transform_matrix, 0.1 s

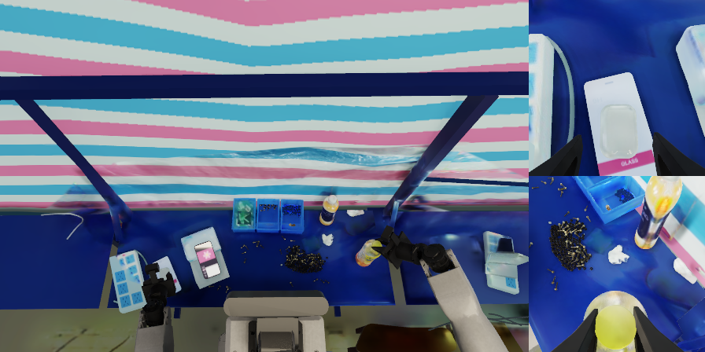R 404 -359 240, 41 58 -71, 83 -56 2, 27. L 337 399 79, 68 17 -71, 24 -97 -1, 54. Camera 63 20 1421, 46 0 -89, -1 -100 0
right matrix: 0.387 0.827 0.408 0.404 0.592 -0.562 0.577 -0.359 0.707 0.019 -0.707 0.240; gripper: 0.027
left matrix: 0.692 0.240 0.681 0.337 0.167 -0.971 0.173 0.399 0.702 -0.006 -0.712 0.079; gripper: 0.054

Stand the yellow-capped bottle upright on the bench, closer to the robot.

right matrix: 0.393 0.829 0.399 0.368 0.585 -0.560 0.587 -0.362 0.710 0.002 -0.705 0.228; gripper: 0.015
left matrix: 0.693 0.239 0.680 0.337 0.166 -0.971 0.173 0.400 0.702 -0.007 -0.712 0.079; gripper: 0.056
